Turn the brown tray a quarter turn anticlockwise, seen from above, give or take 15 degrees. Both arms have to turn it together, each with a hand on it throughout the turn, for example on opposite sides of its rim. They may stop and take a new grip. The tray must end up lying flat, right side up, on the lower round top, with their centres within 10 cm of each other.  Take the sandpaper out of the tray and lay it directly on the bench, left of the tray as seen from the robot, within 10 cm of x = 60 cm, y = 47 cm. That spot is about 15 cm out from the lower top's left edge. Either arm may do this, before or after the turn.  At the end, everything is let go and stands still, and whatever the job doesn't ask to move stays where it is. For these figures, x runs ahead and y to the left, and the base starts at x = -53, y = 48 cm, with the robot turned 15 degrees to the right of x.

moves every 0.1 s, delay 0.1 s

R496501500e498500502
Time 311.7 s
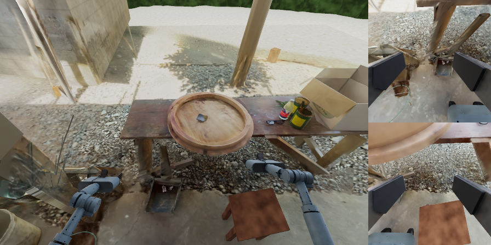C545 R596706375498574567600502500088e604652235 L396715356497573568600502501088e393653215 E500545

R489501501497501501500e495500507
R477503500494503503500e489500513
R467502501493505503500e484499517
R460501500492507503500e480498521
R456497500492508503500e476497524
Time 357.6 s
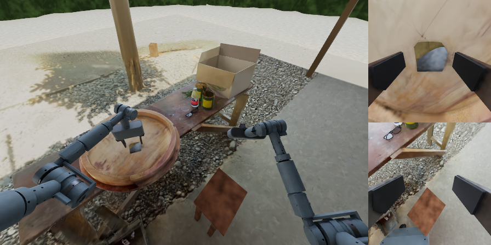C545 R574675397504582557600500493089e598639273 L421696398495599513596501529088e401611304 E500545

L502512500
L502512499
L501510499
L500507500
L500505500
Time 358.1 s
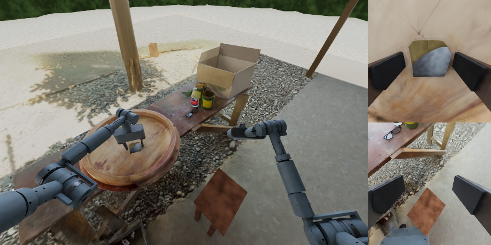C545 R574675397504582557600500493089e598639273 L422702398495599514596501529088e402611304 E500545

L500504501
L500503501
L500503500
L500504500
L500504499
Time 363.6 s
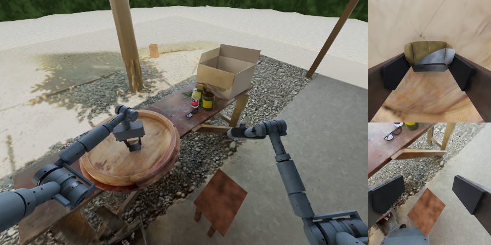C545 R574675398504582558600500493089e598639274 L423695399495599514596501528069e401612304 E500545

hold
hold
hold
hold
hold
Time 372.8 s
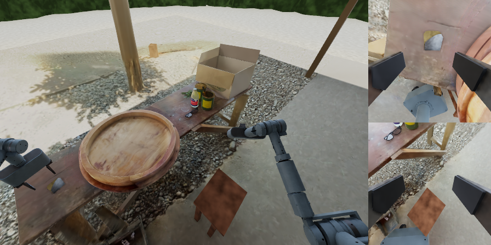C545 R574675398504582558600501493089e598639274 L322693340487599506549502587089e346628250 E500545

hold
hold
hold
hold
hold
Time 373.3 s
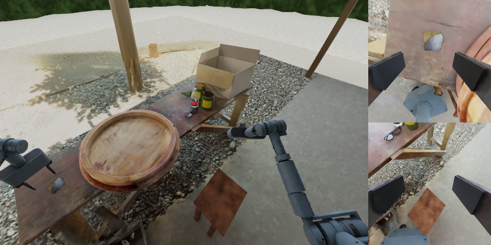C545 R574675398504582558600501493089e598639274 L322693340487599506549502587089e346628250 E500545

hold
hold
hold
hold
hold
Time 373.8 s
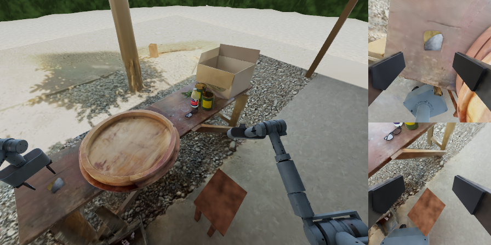C545 R574675398504582558600501493089e598639274 L322693340487599506549502587089e346628250 E500545

done
